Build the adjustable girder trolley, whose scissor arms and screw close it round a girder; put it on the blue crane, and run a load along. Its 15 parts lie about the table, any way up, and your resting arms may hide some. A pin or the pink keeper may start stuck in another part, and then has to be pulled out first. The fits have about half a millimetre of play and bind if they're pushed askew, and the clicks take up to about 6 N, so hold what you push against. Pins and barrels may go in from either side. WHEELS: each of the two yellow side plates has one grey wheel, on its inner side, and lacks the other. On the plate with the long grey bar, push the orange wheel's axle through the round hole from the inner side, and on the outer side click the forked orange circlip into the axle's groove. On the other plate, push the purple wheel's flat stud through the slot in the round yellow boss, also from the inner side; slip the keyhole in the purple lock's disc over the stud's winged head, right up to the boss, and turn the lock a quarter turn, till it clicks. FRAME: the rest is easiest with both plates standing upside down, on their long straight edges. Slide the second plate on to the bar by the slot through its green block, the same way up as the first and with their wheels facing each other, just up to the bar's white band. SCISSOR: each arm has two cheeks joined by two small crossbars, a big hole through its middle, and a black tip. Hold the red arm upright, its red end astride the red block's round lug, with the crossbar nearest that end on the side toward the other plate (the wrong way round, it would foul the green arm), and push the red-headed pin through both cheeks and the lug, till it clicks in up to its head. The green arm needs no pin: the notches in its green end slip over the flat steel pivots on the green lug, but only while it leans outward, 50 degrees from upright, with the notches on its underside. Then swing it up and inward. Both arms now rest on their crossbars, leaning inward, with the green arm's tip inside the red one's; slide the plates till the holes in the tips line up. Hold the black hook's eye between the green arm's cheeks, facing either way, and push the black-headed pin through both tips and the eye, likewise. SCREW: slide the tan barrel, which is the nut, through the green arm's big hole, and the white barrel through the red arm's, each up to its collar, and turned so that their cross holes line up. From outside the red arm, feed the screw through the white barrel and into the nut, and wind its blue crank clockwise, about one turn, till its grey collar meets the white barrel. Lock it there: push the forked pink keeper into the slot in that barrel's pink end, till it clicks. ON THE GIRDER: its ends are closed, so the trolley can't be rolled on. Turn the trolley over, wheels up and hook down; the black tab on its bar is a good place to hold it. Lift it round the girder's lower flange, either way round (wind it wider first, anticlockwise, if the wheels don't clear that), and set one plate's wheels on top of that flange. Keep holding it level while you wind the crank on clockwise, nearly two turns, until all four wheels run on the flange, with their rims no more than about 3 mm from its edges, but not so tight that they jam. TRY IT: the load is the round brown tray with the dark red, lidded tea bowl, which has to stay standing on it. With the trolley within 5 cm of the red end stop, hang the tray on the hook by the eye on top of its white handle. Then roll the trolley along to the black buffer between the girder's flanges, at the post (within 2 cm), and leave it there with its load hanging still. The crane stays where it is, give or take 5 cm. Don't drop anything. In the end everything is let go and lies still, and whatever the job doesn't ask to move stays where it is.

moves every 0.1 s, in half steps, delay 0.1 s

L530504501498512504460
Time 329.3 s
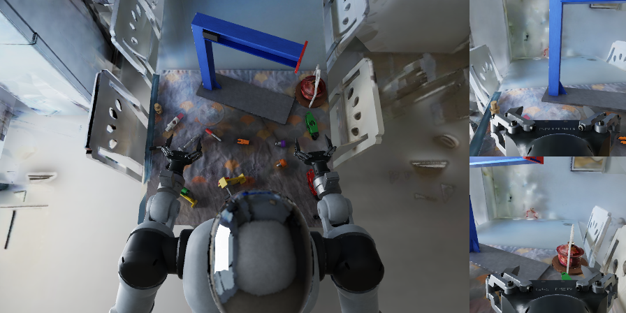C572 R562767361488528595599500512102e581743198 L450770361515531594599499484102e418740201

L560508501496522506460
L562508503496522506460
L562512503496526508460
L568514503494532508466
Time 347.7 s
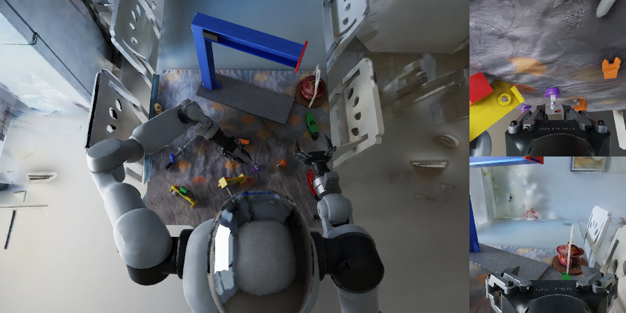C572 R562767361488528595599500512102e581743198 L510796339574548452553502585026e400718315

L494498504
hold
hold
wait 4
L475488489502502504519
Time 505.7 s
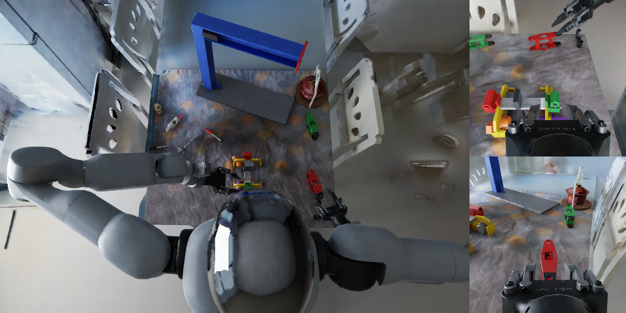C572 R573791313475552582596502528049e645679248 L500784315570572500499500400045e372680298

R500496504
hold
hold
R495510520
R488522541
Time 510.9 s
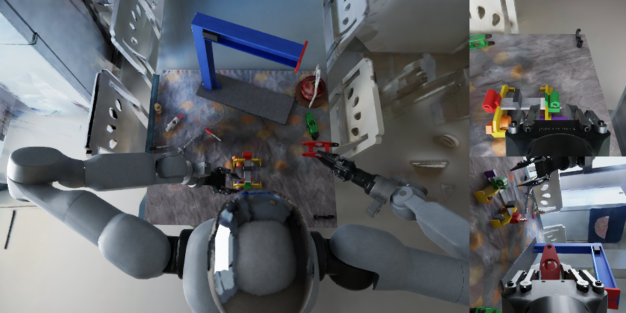C572 R561748334424526559481403518034e641662232 L500784315570572500499500400045e372680298

R499496516523480481490
R499496516525480483490
R499496514525480483490
R500498510514488489490
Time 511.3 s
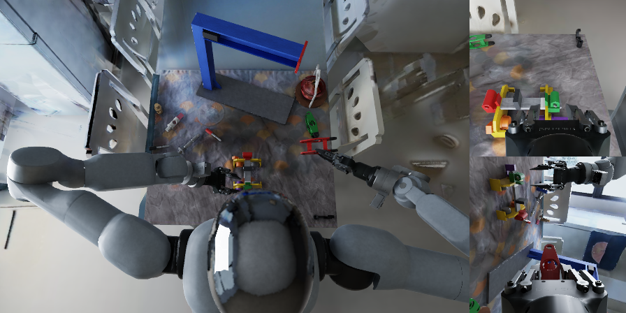C572 R560748336419527552467406496034e642665234 L500784315570572500499500400045e372680298

R502498508
hold
hold
R498500504512492491490
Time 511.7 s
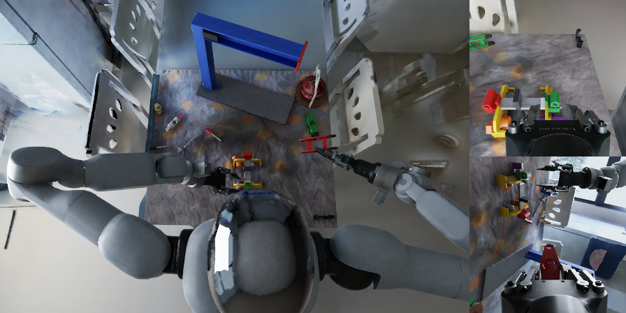C572 R560747337418527550464407491034e643667235 L500784315570572500499500400045e372680298

R496500508521482485490
R497498516525478483490
R499500516525478481490
R499500516525480483490
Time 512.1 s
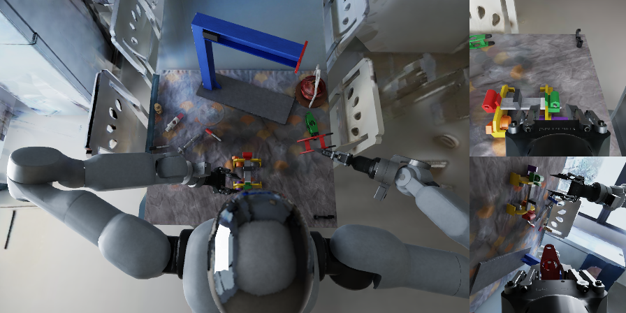C572 R559748338415530543457414473034e643670237 L500784315570572500499500400045e372680298

R497500516525480483490
R497504516523478483490
R497502516523478483490
R497504516523478483490
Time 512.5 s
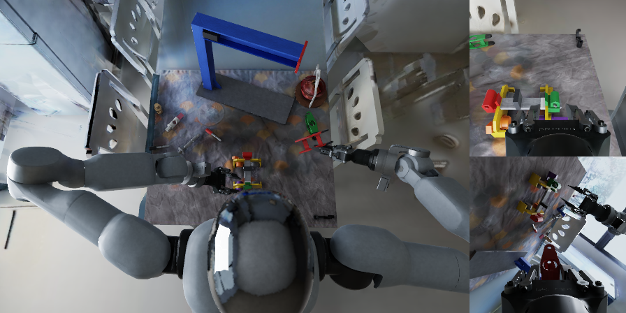C572 R558749340413534535453425454034e644673241 L500784315570572500499500400045e372680298

R497504516523476483490
R497506516523476483490
R497506516523478485490
R495508516523476485490
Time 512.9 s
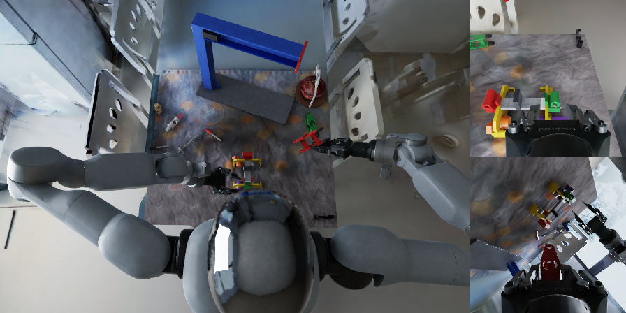C572 R558751342412541524454443432034e645678247 L500784315570572500499500400045e372680298

R495510516521474483490
R495510516521474483490
R495510516521476485490
R495512516519474485490
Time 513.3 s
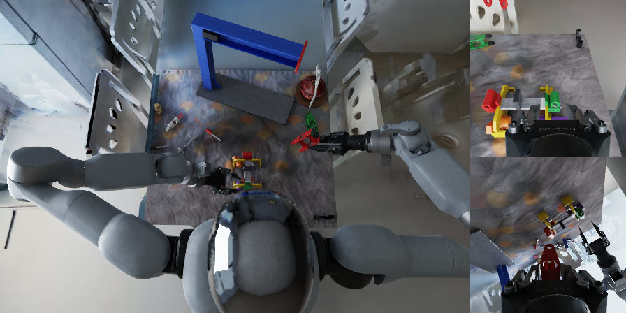C572 R557754344414550514463460416034e645682253 L500784315570572500499500400045e372680298

R495514514519474483490
R493516516519474485490
R493518514519472485490
R493520516517472483490
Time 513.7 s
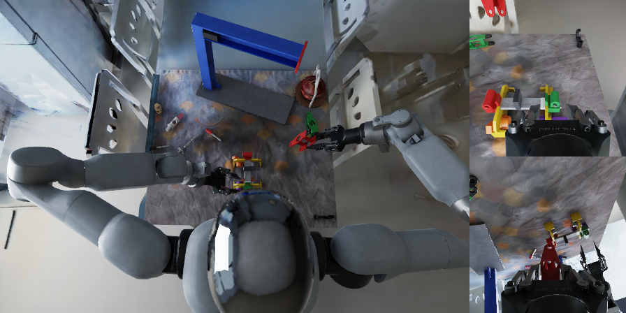C572 R556759346419559505477477405034e644686261 L500784315570572500499500400045e372680298

R493520514517472483490
R491524514515470485490e488530545
R493528514513470485490e486532547
R491532514513470485490
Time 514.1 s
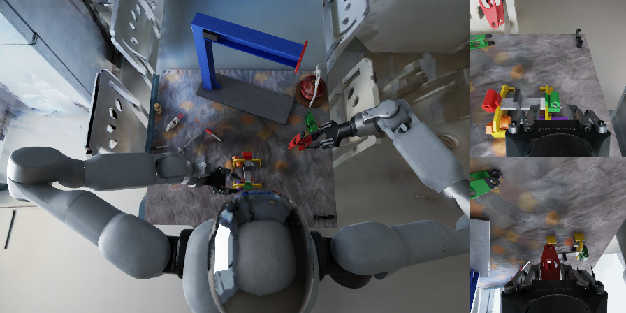C572 R555764349427569495497490401034e642691270 L500784315570572500499500400045e372680298

R491534512513470485490
R489538513511470485490
R490544510509468486490
R488554511509468486490
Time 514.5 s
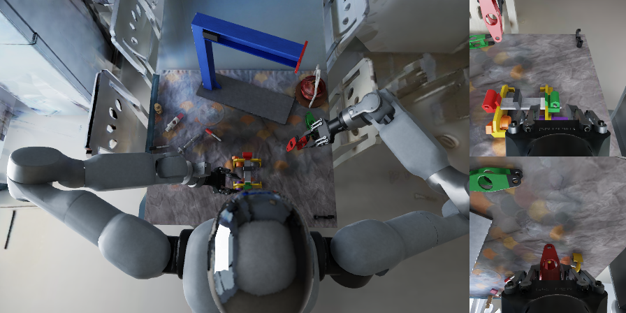C572 R554772351438577487519499402034e638695280 L500784315570572500499500400045e372680298

R490556510507472486490e475494561
R492536502504482490490e484478545
R500530504502488492490
R500532504502488494490
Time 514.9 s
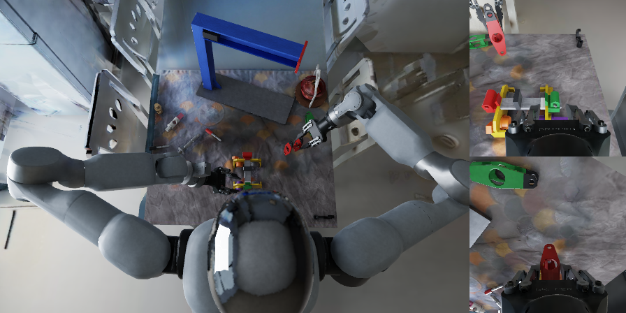C572 R552781352448583481536501407034e634695290 L500785315570572500499500400045e372680298

R496532502500490496490
R496526500500492496490e487478529
R498524498500494496490e489470529
R502518500500494496490
